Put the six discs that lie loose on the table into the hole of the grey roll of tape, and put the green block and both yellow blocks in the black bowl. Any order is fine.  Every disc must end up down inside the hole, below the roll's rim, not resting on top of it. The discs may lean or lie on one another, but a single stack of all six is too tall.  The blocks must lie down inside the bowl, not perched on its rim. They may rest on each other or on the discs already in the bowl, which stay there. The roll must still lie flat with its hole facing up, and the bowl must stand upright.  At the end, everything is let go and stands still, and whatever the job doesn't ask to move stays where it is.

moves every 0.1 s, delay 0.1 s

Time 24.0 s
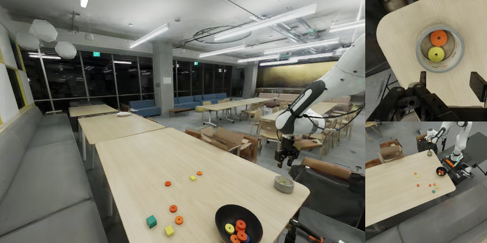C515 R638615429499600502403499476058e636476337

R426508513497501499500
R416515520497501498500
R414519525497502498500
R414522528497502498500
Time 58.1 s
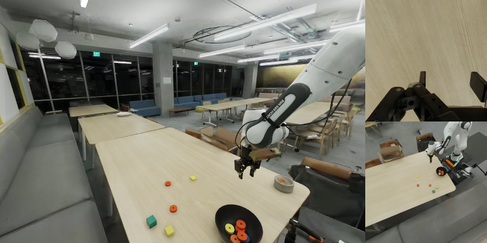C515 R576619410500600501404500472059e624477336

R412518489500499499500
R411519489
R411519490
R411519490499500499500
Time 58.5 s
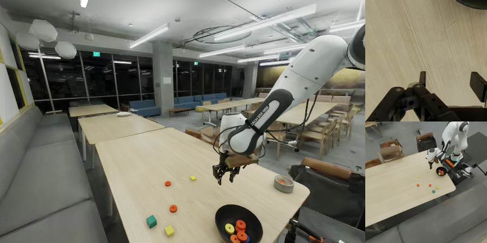C515 R548623405499600502404499471059e614482343

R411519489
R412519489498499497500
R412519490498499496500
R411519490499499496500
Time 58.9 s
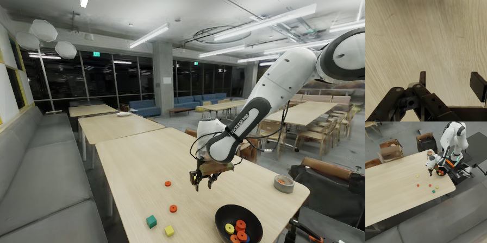C515 R520627399497600501405498470059e601490349

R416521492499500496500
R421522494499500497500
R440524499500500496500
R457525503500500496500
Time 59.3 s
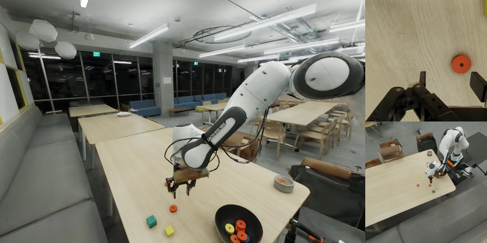C515 R495631393497600500405497468059e588501352

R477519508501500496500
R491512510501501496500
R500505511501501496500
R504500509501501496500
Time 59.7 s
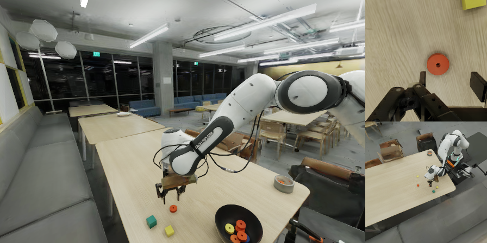C515 R485637393497600499405497468059e581510354

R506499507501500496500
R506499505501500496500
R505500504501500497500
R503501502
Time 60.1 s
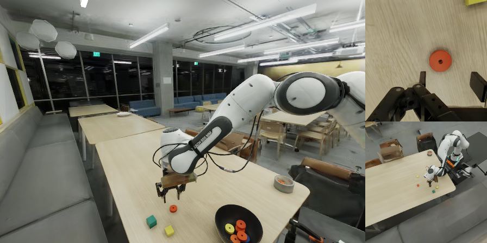C515 R486637394499600499405499469059e581510354

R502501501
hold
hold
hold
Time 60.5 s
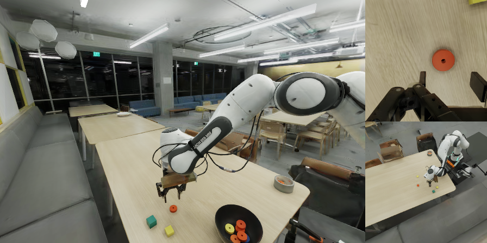C515 R486637395501600500405500469059e580511354

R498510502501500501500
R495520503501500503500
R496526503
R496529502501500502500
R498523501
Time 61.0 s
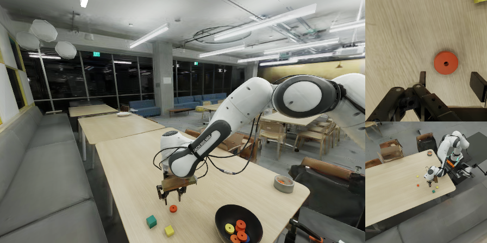C515 R487641395501600500405501469059e579512355

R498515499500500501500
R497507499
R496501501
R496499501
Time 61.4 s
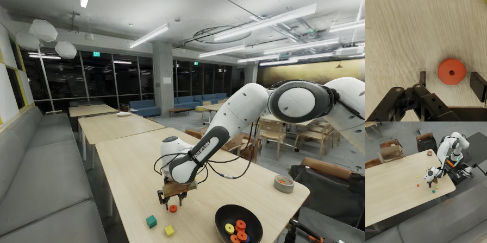C515 R488647394502600500405502469059e578515355

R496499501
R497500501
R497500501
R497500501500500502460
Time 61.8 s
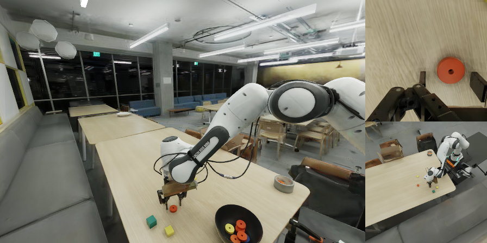C515 R488646395502600500405502469059e578515355

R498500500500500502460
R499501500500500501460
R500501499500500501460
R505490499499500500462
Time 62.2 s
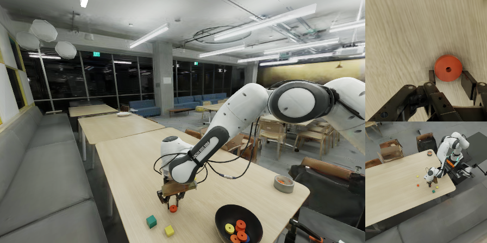C515 R487646395500600501405501469036e578515355

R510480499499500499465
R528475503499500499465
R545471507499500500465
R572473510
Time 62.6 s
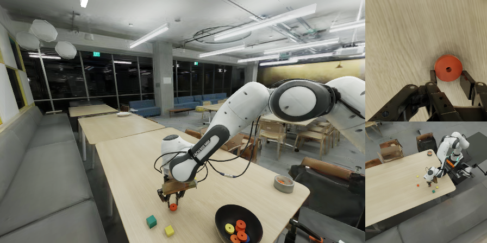C515 R488644397500600501405500469034e580513356

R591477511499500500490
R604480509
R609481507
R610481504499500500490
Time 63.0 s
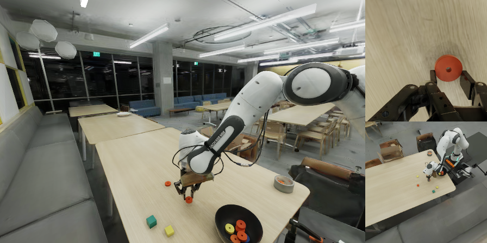C515 R509641404500600501404501471034e590503357

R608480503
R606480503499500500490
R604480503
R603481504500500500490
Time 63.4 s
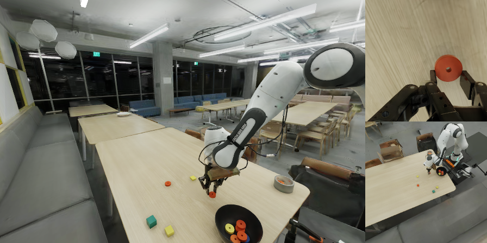C515 R539639409501600500404501472034e603492355

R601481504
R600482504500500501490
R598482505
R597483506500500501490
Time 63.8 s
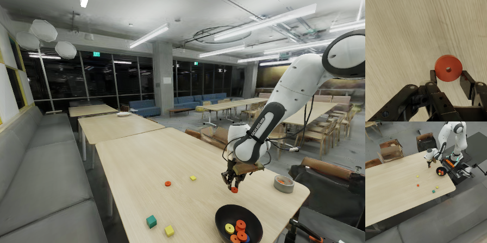C515 R569636414501600500403501474034e615486352

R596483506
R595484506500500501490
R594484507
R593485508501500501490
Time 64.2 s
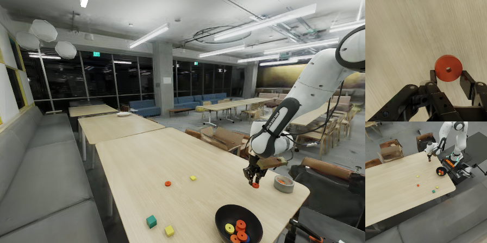C515 R598634419501600499403501476034e625482349

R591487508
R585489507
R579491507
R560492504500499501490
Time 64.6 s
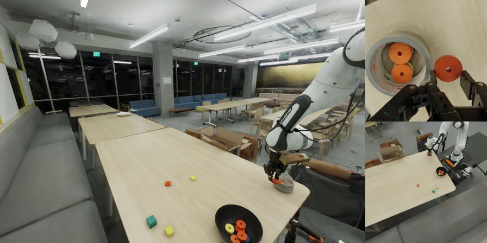C515 R627632424501600500403501478034e633480348

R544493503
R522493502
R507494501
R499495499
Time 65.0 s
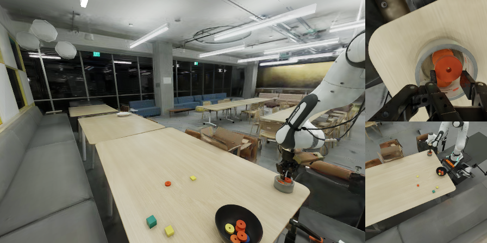C515 R642632425501600501402501478034e637480348

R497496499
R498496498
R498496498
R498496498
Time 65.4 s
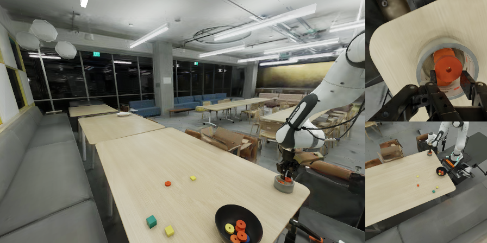C515 R642631426501600501403501477034e637480348

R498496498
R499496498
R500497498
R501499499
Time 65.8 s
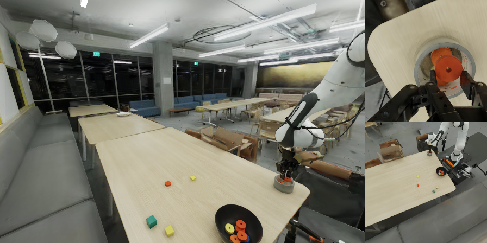C515 R641631426500600500403500476034e637480348

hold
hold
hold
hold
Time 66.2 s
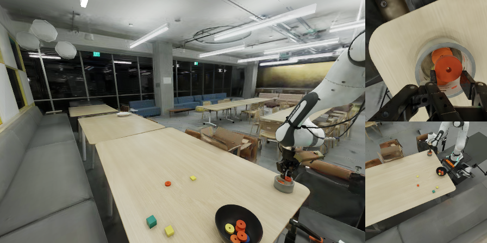C515 R642630425500600500403500477034e637480347

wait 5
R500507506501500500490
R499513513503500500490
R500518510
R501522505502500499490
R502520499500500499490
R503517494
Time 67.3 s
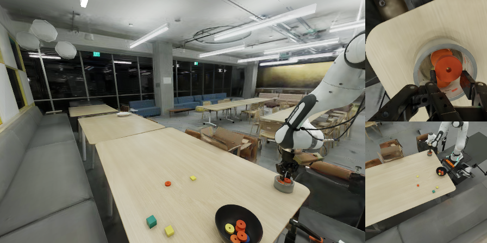C515 R641633425500600500403500477034e637481349

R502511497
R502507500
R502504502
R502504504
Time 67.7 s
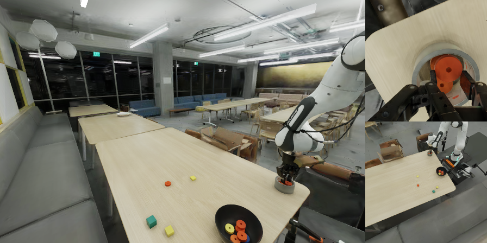C515 R641636423500600499403500477034e637482351

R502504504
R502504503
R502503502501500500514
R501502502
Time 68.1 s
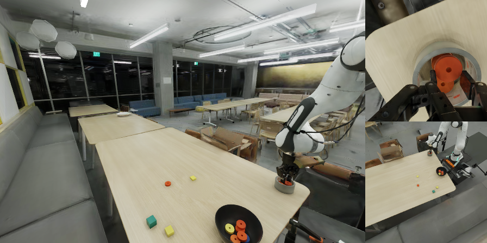C515 R642636424500600500403500477034e637482351

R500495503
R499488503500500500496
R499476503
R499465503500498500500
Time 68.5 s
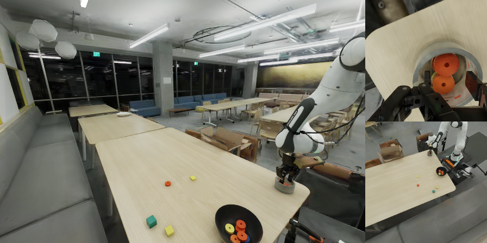C515 R642636424500600501403500477043e637482351

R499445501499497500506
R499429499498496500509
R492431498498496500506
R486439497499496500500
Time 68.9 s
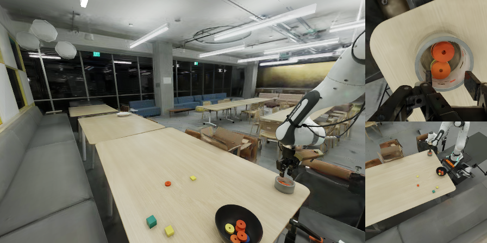C515 R641625426500600502403500475045e637478344

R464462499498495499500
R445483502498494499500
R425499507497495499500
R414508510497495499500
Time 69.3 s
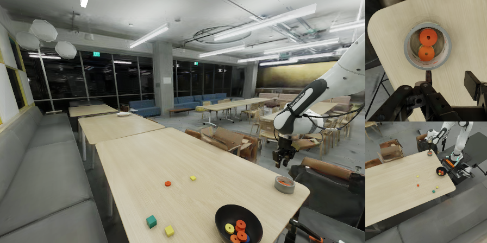C515 R631614428499600503405500469045e635476335

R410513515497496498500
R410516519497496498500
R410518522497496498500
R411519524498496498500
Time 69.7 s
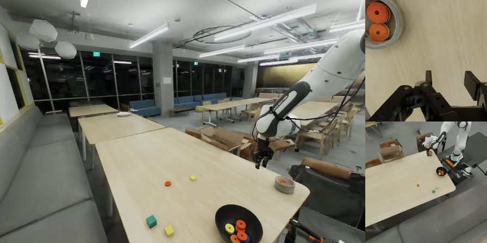C515 R604617430499600502407500463045e629478341

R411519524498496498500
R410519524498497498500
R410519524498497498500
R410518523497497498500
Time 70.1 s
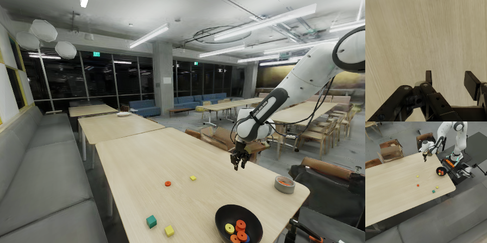C515 R577622435498600503409499458045e621484352

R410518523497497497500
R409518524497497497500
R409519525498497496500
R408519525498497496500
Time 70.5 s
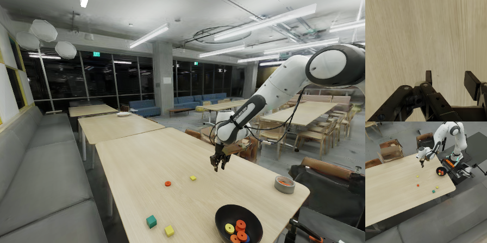C515 R550627440497600502412498453045e610494362

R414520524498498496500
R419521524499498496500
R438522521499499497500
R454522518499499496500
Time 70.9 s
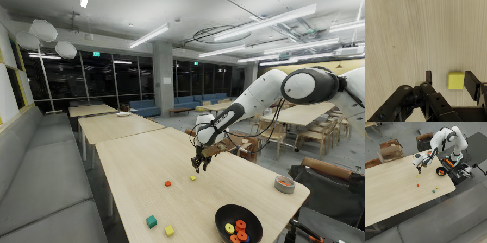C515 R524632445497600501414498449045e599507369

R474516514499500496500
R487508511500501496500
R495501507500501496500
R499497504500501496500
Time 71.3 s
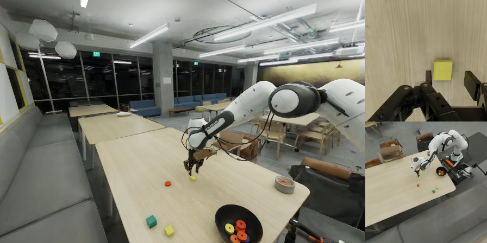C515 R516638448497600500415497448045e593517372

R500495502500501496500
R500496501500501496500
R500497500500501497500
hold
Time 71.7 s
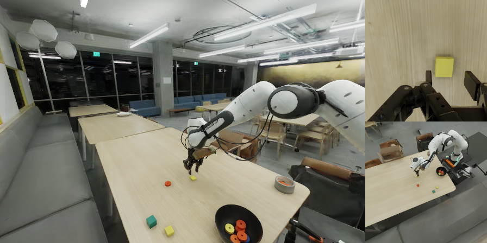C515 R516637449499600501415499448045e593518373

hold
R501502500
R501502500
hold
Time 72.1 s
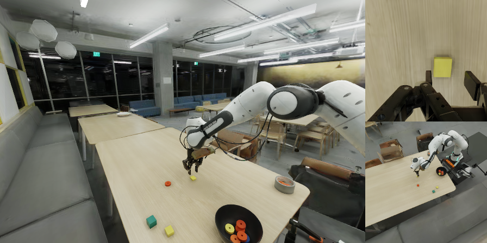C515 R515637448500600500414500448045e592518373

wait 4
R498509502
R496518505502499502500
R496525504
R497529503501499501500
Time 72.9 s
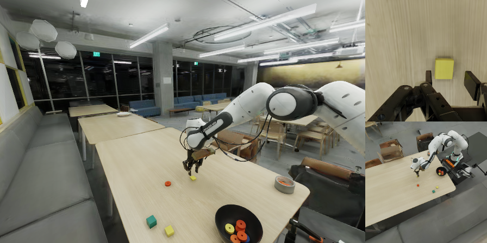C515 R515639449500600501414501448045e591520373

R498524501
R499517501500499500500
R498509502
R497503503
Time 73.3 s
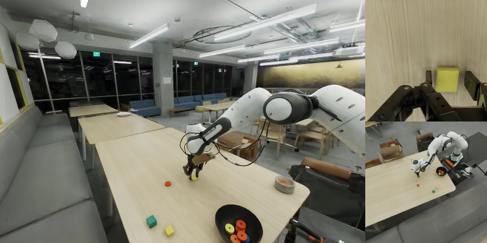C515 R516646448501600500415501448045e590523374

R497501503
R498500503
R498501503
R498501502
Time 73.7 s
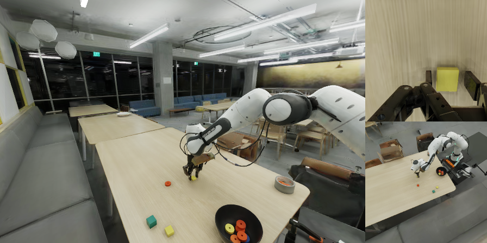C515 R516646448501600500415501448045e590524374

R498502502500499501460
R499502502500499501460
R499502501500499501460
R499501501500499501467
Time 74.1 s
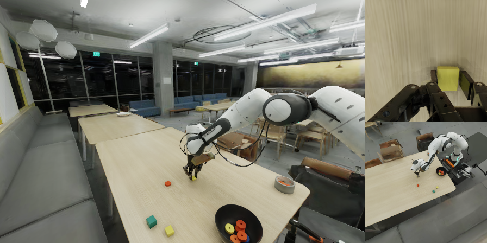C515 R516646448501600500415501448030e590524374

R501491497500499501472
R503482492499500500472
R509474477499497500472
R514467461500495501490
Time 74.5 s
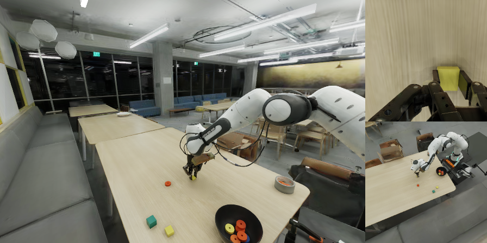C515 R515645449501600501415501447027e590523374

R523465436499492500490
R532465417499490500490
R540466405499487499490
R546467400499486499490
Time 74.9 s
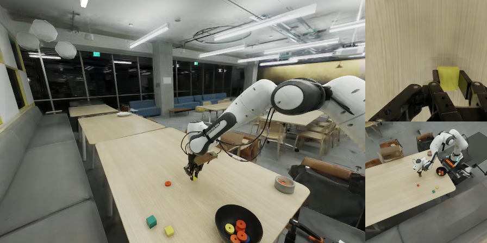C515 R516639437499600501419500441027e593512368

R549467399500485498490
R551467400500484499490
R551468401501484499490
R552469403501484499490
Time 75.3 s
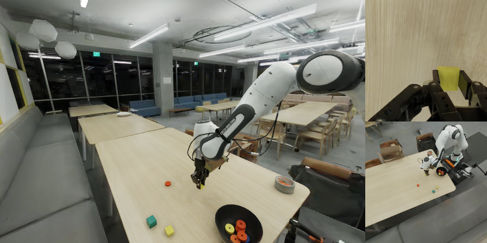C515 R524633411499600499429499429027e600496357

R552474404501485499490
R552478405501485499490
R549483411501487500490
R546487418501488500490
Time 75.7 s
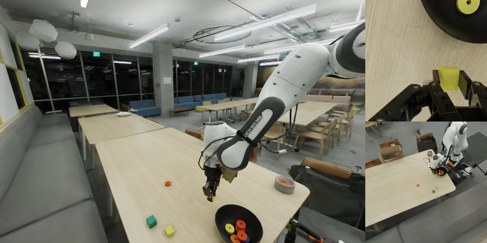C515 R533628385500600499442499418027e608484343

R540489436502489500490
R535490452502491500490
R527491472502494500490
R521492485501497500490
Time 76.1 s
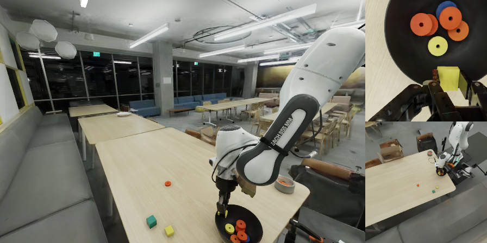C515 R540627366500600499452499412027e613478332

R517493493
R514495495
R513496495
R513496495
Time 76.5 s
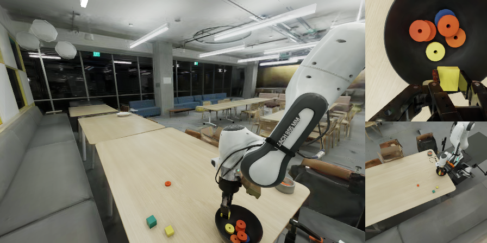C515 R541626365500600499454499411027e615477329

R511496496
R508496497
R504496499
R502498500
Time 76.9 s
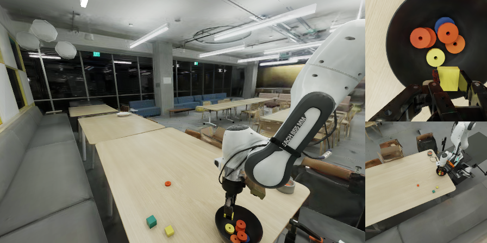C515 R544625364500600500454500411027e616477327

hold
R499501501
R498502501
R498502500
